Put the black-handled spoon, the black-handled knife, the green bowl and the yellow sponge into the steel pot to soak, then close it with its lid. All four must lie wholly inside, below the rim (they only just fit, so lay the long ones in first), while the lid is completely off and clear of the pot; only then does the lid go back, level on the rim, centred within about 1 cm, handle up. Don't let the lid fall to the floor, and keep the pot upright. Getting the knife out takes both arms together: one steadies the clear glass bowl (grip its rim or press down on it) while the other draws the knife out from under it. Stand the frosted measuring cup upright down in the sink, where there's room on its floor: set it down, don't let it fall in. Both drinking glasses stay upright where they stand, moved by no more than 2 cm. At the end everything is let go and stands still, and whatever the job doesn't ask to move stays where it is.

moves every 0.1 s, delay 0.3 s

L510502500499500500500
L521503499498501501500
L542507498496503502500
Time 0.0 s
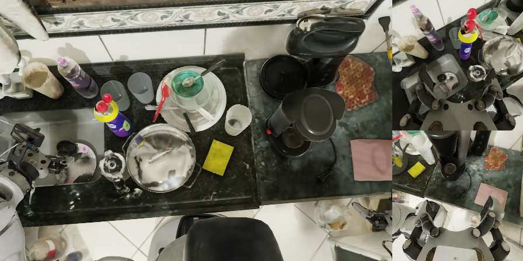C577 R621707255469556577593501536121e620707138 L406700289536558573589501455121e384717184

L556509497494503502500
L566511496493504503500
L568512497493504504500
L570512499494505504500
L570511501495505503500
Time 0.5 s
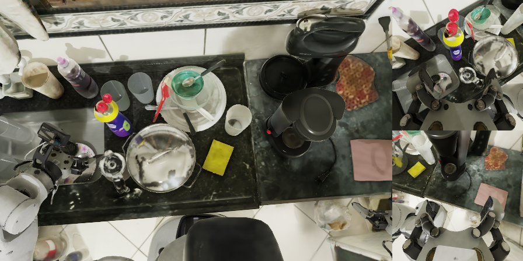C577 R621707255469556577593501536121e620707138 L424702288537563568589499454121e382712187

L570511504496504503500
L569511505496504503500
L568510508497504503500
L567509511498504502500
L566509513499504502500
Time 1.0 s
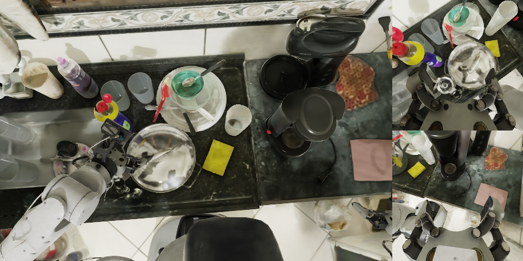C577 R621707255469556577593501536121e620707138 L462707288538570560586497449121e381686204

L566508515500503502500
L567507516500503501500
L568507516500503501500
L567509517500503500500
L567512517500503500500
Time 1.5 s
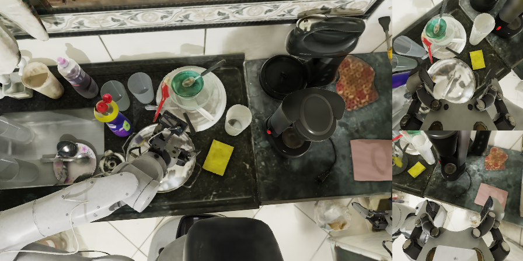C577 R621707255469556577593501536121e620707138 L496710294540571558583498445121e398658229

L555525521e557491535
L545536523e552498529
L524535520
L514528513
L505514507
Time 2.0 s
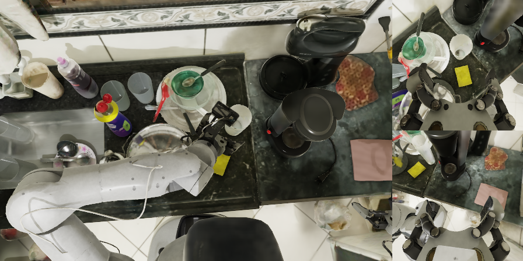C577 R621707255469556577593501536121e620707138 L525716302543570557581498442121e422651248

L501506502e504498500
Le502496498
hold
hold
hold
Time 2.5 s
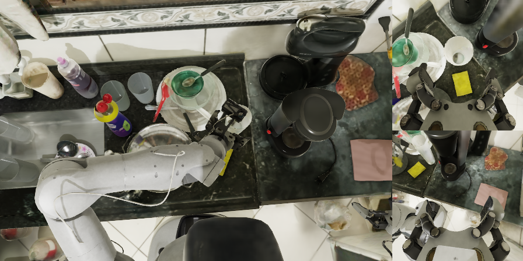C577 R621707255469556577593501536121e620707138 L530726306542571557582498442121e432654254

L503505505
L506511509
L509520512
L510524515
L510523515499501500494
L510521515499500500494e517508508
